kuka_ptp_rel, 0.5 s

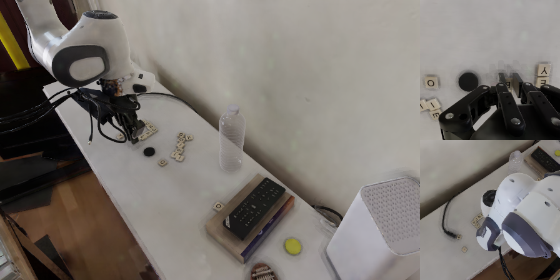R joints -1 37 -2 -140 2 176 -3, 427 -23 26, -4 -1 -100, 0 100 -1, 17. Camera 177 -588 575, 51 50 -70, 69 -73 -3

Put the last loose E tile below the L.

PTP_REL {A1 0.13, A2 0.01, A3 -0.04, A4 0.03, A5 -0.02, A6 -0.04, A7 0.04}
GRIP(0.5)
